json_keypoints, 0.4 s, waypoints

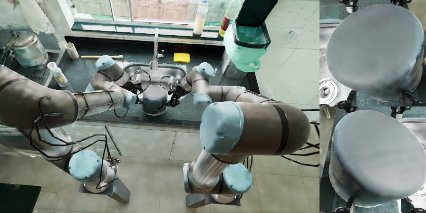R 419 -14 95, 5 49 -87, 100 -3 4, 70. L 417 133 95, 2 -49 -87, -100 3 -4, 70. Camera -167 6 968, 52 2 -85, 7 -100 2
{"right": {"points": [413.0, -73.3, 199.1, 373.7, -13.0, 92.9, 463.9, -15.7, 96.5]}, "left": {"points": [414.8, 191.3, 199.7, 372.5, 134.0, 93.2, 462.3, 131.2, 96.9]}}

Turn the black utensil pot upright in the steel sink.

{"right": {"points": [457.0, -71.1, 206.5, 375.4, -10.0, 128.7, 458.5, -11.2, 93.1]}, "left": {"points": [458.5, 192.3, 208.5, 375.2, 134.2, 130.4, 457.6, 132.7, 95.2]}}
